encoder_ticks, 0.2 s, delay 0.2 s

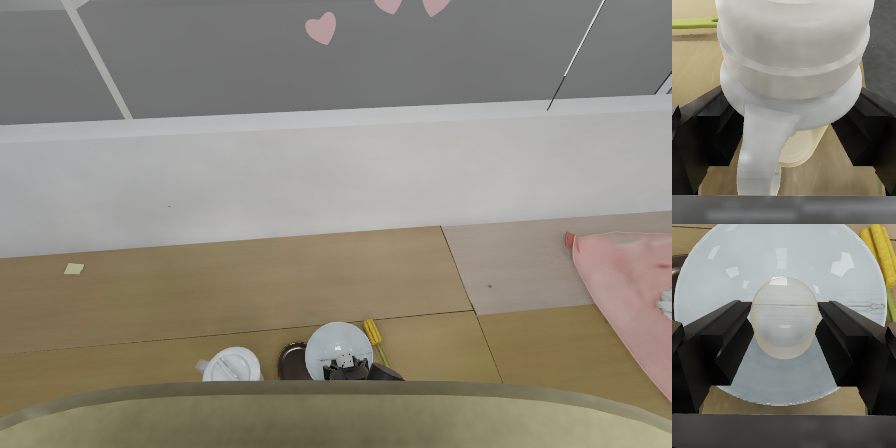R joints -86 105 44 -55 -39 46 58, 419 -21 110, 56 10 -82, 18 -98 0, 41. L joints -82 -105 140 -24 32 -21 -3, 258 -68 51, 20 -79 -58, -97 -25 0, 48. Torso joints 433. Base. Camera 117 -1 1032, 66 0 -75, 0 -100 0
1068,3242,2543,1418,1608,2569,2706,41,1112,851,3639,1776,2417,1812,2017,48,433,0,0,2048

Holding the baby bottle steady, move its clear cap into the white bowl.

1070,3259,2554,1437,1589,2564,2721,30,1112,851,3639,1776,2417,1812,2017,38,433,0,0,2048
